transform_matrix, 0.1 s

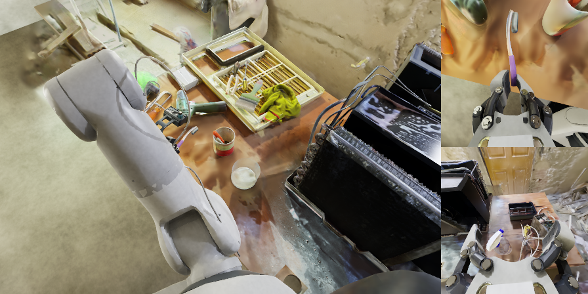R 457 -349 401, 93 26 -27, 26 -96 -1, 126. L 24 631 75, 42 35 -84, 56 -83 -6, 12. Camera -22 79 865, 20 52 -83, 93 -36 0
right matrix: 0.259 0.264 0.929 0.457 0.065 -0.964 0.256 -0.349 0.964 -0.006 -0.267 0.401; gripper: 0.126
left matrix: 0.714 0.560 0.420 0.024 0.443 -0.826 0.347 0.631 0.542 -0.062 -0.838 0.075; gripper: 0.012

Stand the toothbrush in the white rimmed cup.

left matrix: 0.800 0.471 0.371 0.042 0.387 -0.878 0.280 0.635 0.457 -0.081 -0.886 0.113; gripper: 0.000
